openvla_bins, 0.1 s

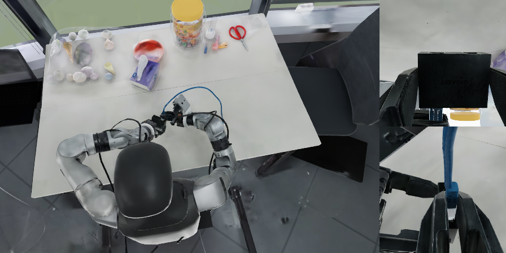R -101 -43 854, -91 -14 39, 39 -60 69, 7. L -126 -9 881, 28 -28 92, -92 -36 17, 56. Camera 900, -1 -40 -91

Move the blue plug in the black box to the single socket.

128 128 128 128 128 128 0 128 128 128 128 128 128 43
